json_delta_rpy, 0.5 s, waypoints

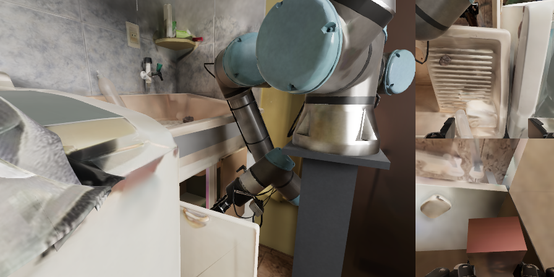R 321 186 273, 67 28 -69, -23 96 16, 45. L 374 270 964, 45 0 -89, -1 100 0, 88. Camera -3 688 660, 53 -82 -20, -84 -54 0

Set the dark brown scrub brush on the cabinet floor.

{"right": {"position": {"x": 28.9, "y": 5.7, "z": -82.6}, "rotation": {"roll": 2.0, "pitch": -12.5, "yaw": -6.3}, "grip": 0.06}}
